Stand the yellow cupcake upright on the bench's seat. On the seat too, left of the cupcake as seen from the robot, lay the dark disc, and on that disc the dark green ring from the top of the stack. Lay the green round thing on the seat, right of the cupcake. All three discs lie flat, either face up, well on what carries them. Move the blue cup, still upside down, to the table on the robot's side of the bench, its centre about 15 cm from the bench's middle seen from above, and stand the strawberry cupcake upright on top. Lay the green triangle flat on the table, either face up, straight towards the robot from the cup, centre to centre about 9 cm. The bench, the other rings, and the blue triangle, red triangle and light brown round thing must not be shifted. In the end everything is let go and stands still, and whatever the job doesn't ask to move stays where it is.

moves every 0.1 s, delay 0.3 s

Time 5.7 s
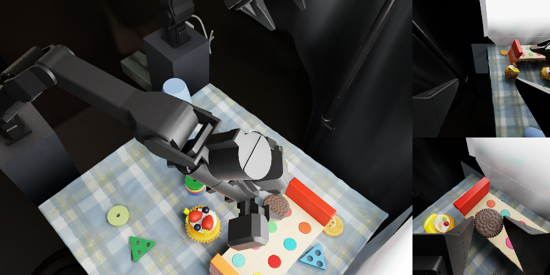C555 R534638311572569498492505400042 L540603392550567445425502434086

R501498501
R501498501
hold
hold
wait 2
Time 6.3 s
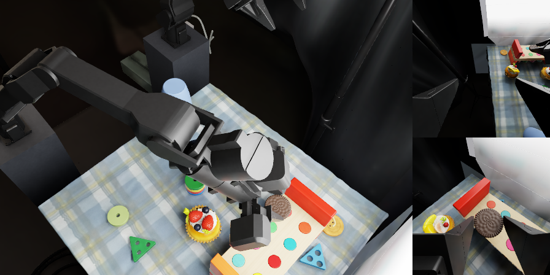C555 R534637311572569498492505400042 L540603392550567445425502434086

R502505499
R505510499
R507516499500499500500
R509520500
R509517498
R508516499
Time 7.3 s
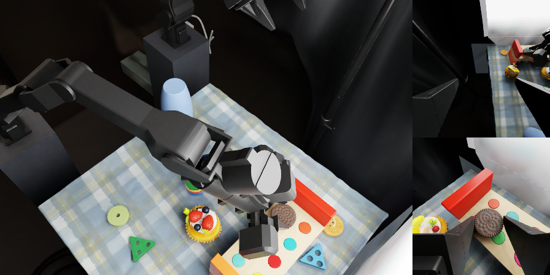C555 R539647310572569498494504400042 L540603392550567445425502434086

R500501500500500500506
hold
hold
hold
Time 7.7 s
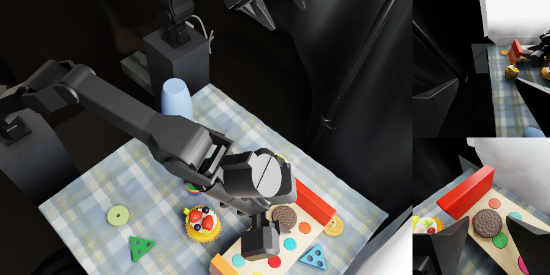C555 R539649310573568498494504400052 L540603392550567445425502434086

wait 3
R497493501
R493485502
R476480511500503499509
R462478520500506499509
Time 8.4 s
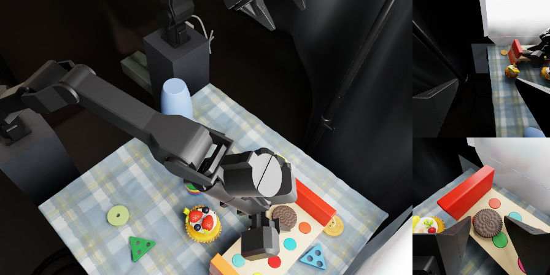C555 R539648310573569498494504400051 L540603392550567445425502434086

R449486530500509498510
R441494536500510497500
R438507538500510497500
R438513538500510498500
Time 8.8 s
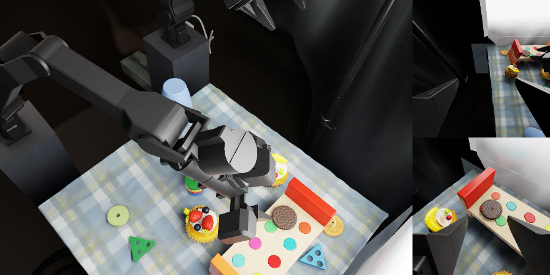C555 R525639317573568493487504401061 L540603392550567445425502434086

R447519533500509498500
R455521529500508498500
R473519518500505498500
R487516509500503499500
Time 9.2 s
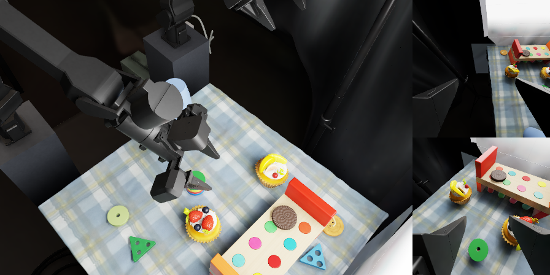C555 R501643332574565482474504404065 L540603392550567445425502434086

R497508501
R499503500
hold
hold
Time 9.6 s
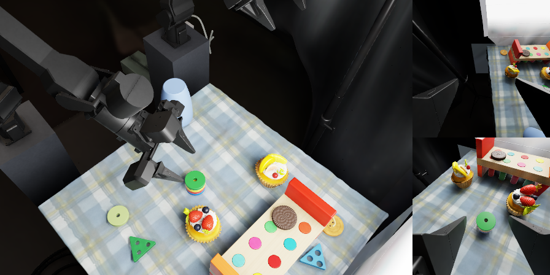C555 R494649337574564479469504405065 L540603392550567445425502434086

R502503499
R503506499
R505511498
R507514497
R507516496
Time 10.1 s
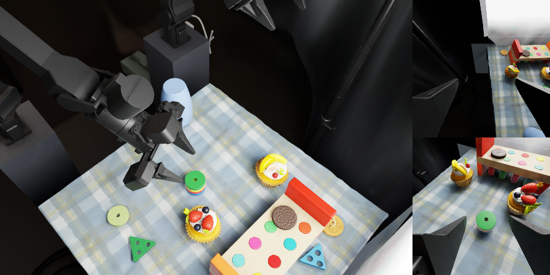C555 R494650336574564479469504405065 L540603392550567445425502434086

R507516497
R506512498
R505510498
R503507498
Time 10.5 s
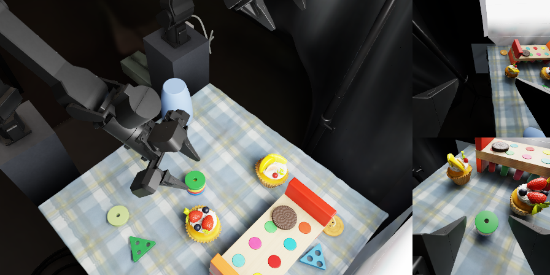C555 R497656335574564478469504405065 L540603392550567445425502434086

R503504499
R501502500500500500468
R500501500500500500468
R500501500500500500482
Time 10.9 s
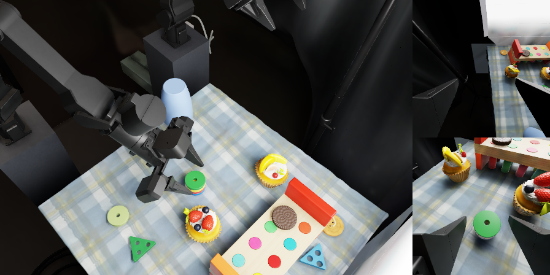C555 R498659334574564478469504405065 L540604392550567445425502434086

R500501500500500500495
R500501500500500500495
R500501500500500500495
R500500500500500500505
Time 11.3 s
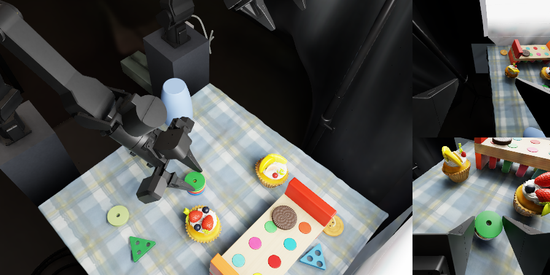C555 R498659334574564478469504405039 L540604392550567445425502434086

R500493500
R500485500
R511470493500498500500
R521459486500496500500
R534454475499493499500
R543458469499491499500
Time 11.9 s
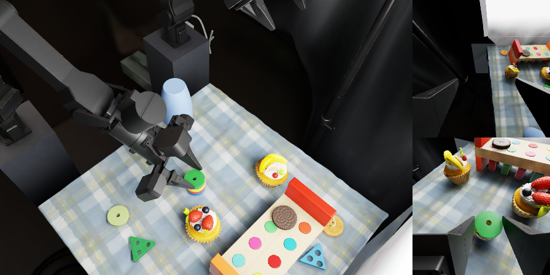C555 R499655334574564478469504405039 L540604392550567445425502434086

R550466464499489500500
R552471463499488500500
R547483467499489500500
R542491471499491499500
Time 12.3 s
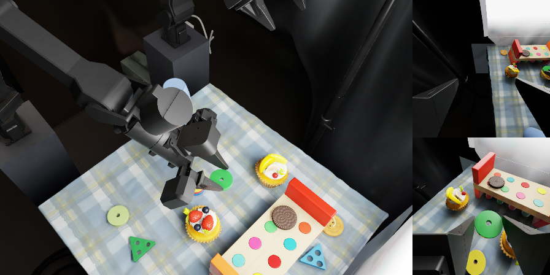C555 R516638322576563487480504402039 L540604392550567445425502434086

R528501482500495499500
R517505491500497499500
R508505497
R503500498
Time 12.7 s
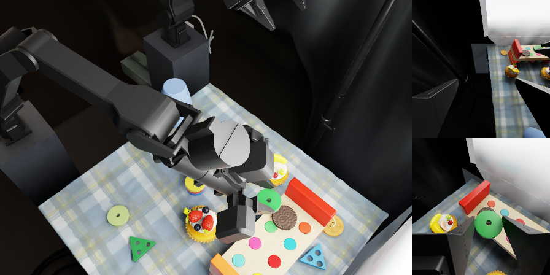C555 R533635311577563496492504400039 L540604392550567445425502434086

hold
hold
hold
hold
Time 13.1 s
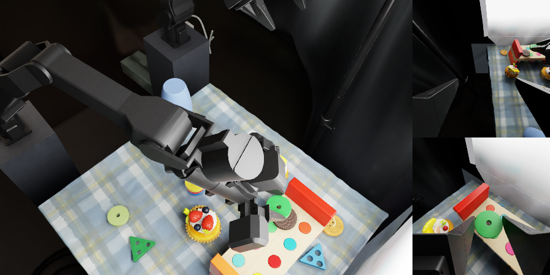C555 R535636310577563497493504400039 L540604392550567445425502434086

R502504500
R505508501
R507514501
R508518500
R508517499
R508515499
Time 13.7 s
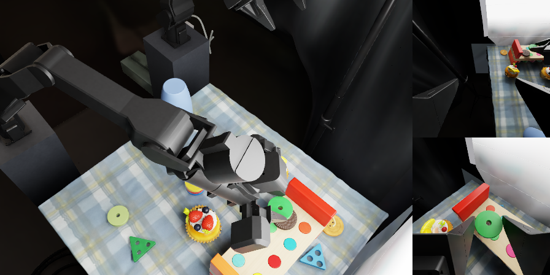C555 R536639311578563498494504400039 L540604392550567445425502434086

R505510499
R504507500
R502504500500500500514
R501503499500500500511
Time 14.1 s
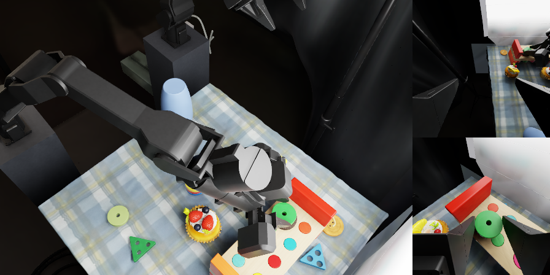C555 R539645310578563498494504400039 L540604392550567445425502434086

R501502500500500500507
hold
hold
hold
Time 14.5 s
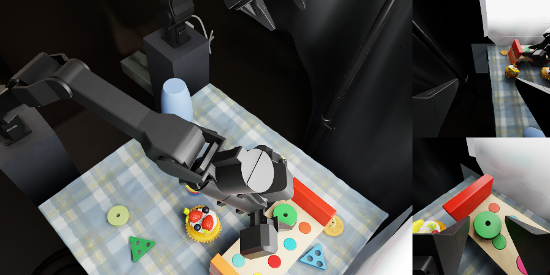C555 R539646310578563498494504400047 L540604392550567445425502434086

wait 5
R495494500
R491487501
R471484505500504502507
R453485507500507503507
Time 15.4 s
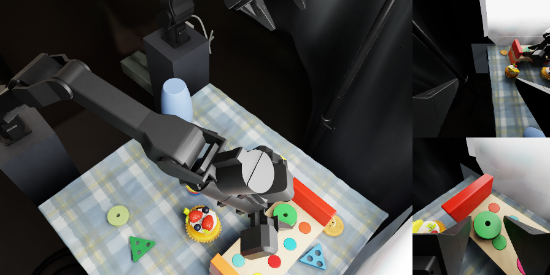C555 R539646311577563498494504400049 L540604392550567445425502434086

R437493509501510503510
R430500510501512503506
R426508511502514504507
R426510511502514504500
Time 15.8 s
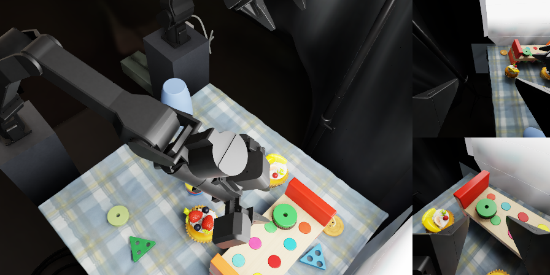C555 R523639312575565491486503401058 L540604392550567445425502434086

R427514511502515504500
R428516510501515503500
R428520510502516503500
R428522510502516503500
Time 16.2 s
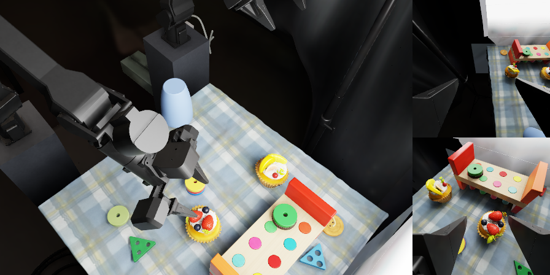C555 R493642316569570479467504406064 L540604392550567445425502434086

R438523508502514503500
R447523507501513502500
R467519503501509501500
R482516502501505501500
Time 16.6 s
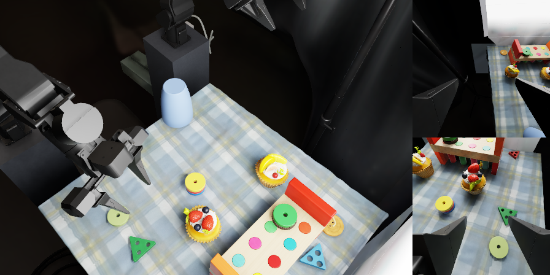C555 R465650319559573466447504415064 L540604392550567445425502434086

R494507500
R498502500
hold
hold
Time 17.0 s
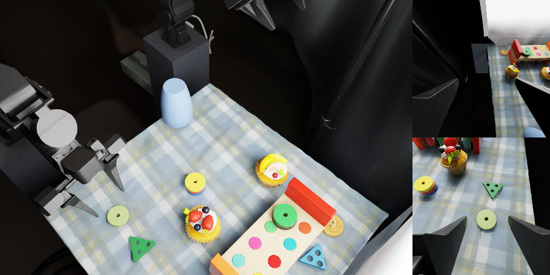C555 R456655320555574462440504420064 L540604392550567445425502434086

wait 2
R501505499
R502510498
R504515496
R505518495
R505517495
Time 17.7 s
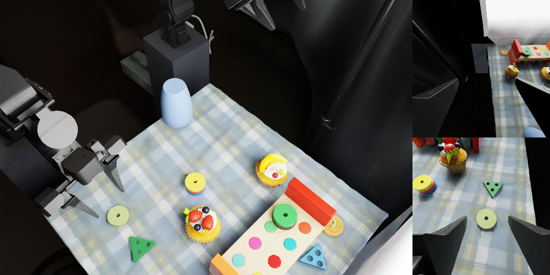C555 R456657320555574462440504420064 L540604392550567445425502434086

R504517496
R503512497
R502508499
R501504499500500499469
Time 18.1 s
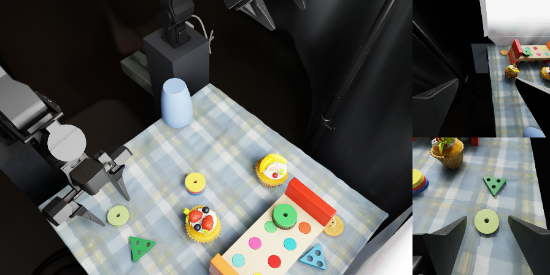C555 R458663318555574462439504421064 L540604392550567445425502434086

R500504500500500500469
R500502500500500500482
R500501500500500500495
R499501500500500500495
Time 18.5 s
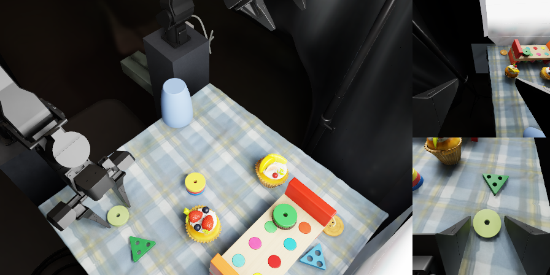C555 R459666317556574461439504421039 L540604392550567445425502434086

R499501500500500500494
R500492500500500500504
R500484501
R517467494500502500500
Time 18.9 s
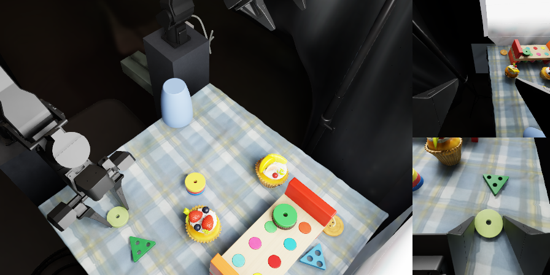C555 R459666317556573461439504421039 L540604392550567445425502434086

R532455488500504499500
R548451482500507499500
R555454479500508499500
R561459477499509499500
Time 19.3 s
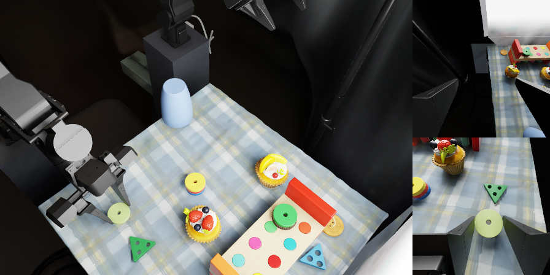C555 R465655315555574460438504422039 L540604392550567445425502434086

R563462476500510499500
R565468475500511499500
R566471475500511499500
R559485476499510499500
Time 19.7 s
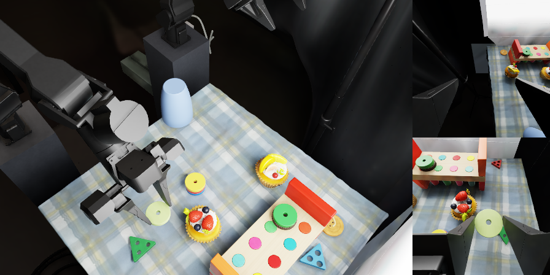C555 R489639306549574454429504430039 L540604392550567445425502434086

R551497477500509499500
R532509484500505499500
R515512489
R505509495
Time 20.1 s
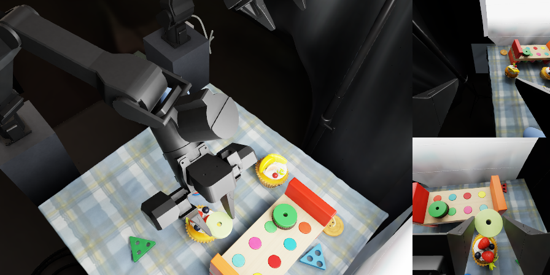C555 R513634297543573447420504440039 L540604392550567445425502434086

R502502498
hold
R500498499
hold
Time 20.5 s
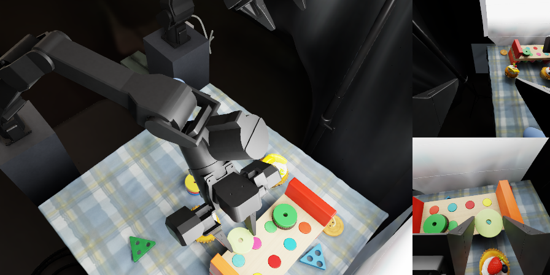C555 R516638295542573446418504442039 L540604392550567445425502434086

hold
R502504498
R503510497
R505515494
R505520493
R505519494
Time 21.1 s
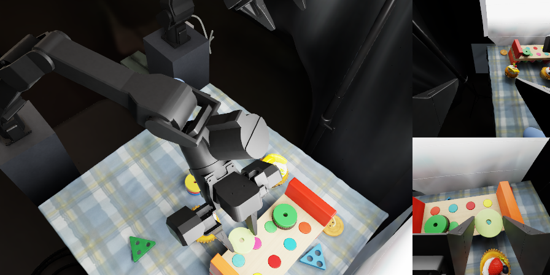C555 R517639294542573446419504442039 L540604392550567445425502434086

R505516494
R503512495
R502509497
R501504498500500500514
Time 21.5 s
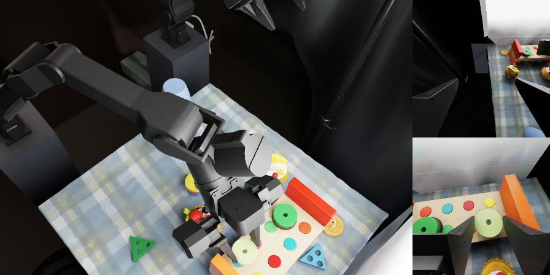C555 R519645292542573446418504442039 L540604392550567445425502434086

R501502499500500500511
R500501500500500500507
hold
hold
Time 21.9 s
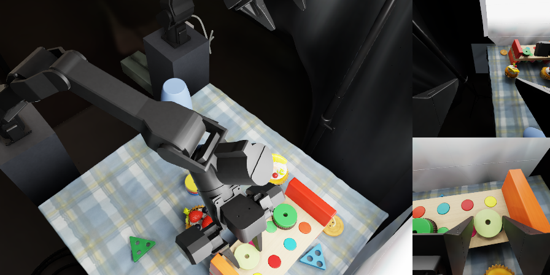C555 R519649291542573446419504442048 L540604392550567445425502434086

hold
hold
R499492503
R497485506
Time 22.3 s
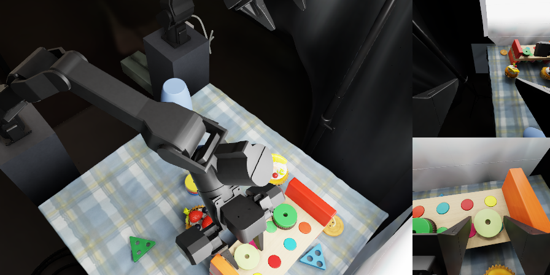C555 R519649291542573446419504442049 L540604392550567445425502434086

R500480523499493499522
R505481539499485499522
R512488559498475499525
R517493570497469499512
R519496575497467499509
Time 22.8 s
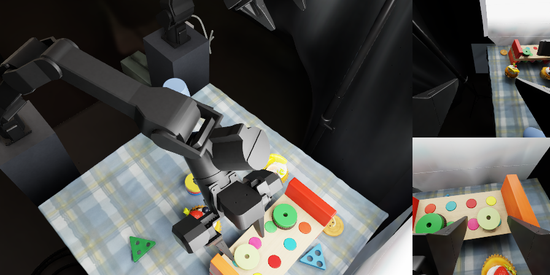C555 R520642299547572450424504435074 L540604392550567445425502434086

R519495575498466499500
R517502560498472499500
R517510546499478498500
R514515524499488499500
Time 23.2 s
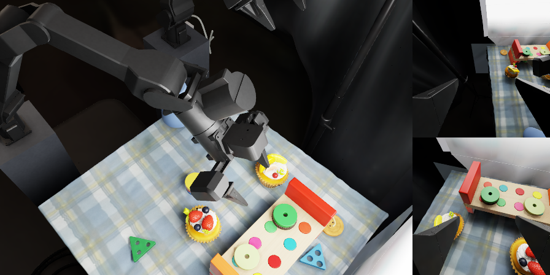C555 R527639329566570474460504409086 L540604392550567445425502434086

R510517509500495500500
R505510501
R501504500
hold
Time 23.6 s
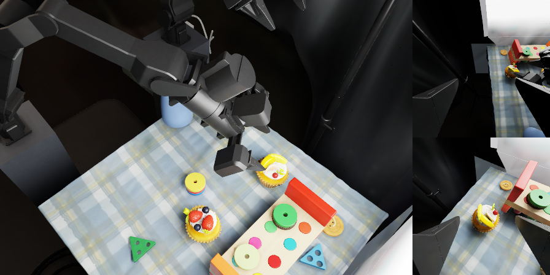C555 R532644341572569488480504402086 L540604392550567445425502434086

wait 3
R503507499
R506513497
R509522497
R511526497
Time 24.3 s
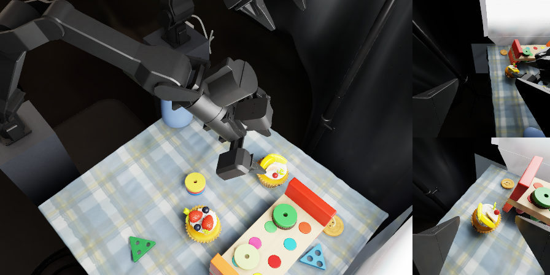C555 R533645341572569488480504402086 L540604392550567445425502434086

R511525497
R510522497
R507515498
R505511498
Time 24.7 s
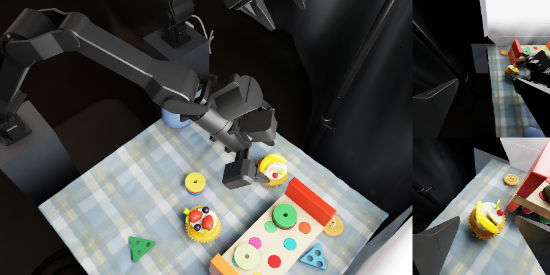C555 R537655340571569488480504402086 L540604392550567445425502434086

R503505499500500500468
R502503499500500500468
R501501499500500500481
R500501500500500500495
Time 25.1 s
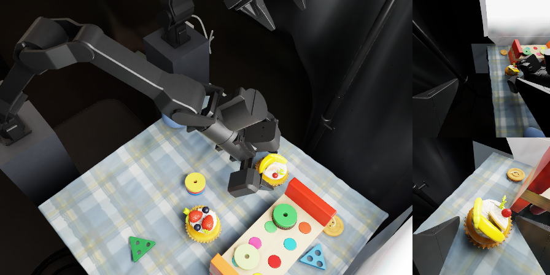C555 R539660340571569488480504402079 L540604392550567445425502434086

R500500501500500500495
R500500500500500500495
R499491499499500500505
R497483499
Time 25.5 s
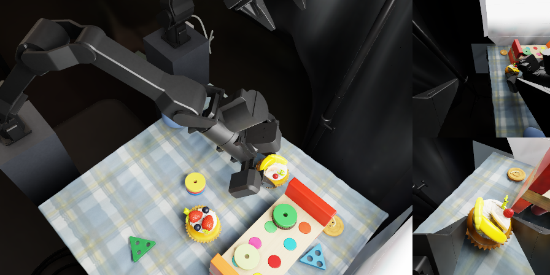C555 R539660339571569488480504402060 L540604392550567445425502434086

R481473492500505500500
R465469485500509499500
R454469469500515500500
R451470458501519500500
R471467446501521499500
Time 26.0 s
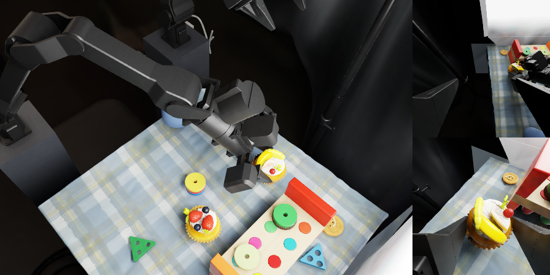C555 R534652338571569485476504403060 L540604392550567445425502434086

R491466437500521500500
R512469442500517500500
R521476449500514499500
R520491467500508499500
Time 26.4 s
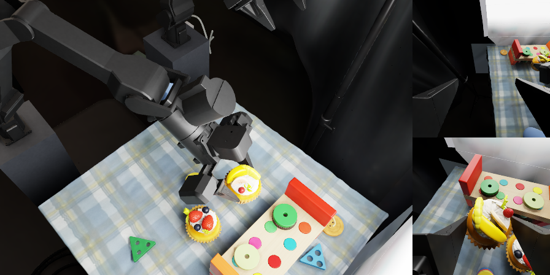C555 R521638315564569465449504414060 L540604392550567445425502434086

R513499480500504500500
R507503492
R503501498
hold
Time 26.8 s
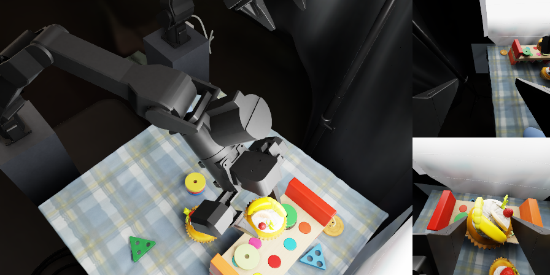C555 R528633300559569457438504422060 L540604392550567445425502434086

hold
hold
R502503499
R503507498
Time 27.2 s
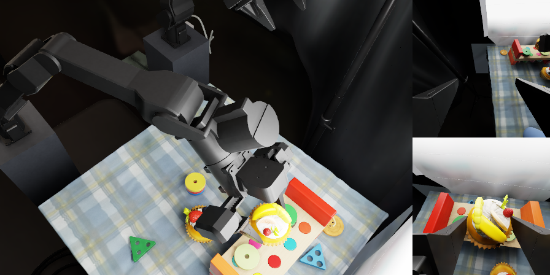C555 R528633300558569457438504422060 L540604392550567445425502434086

R504510496
R505513496
R506514496
R506514496
R505511496
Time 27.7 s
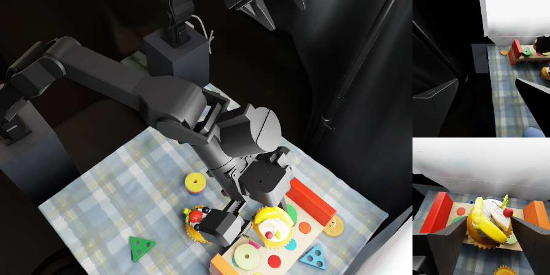C555 R530636299558569457438504422060 L540604392550567445425502434086

R504510497
R502506497
R501504499
R500501499500500499527
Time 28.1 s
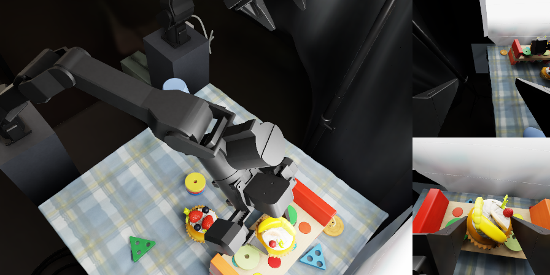C555 R532642298558569457437504422060 L540604392550567445425502434086

R500502500500500500527
R500501500500500500516
hold
hold
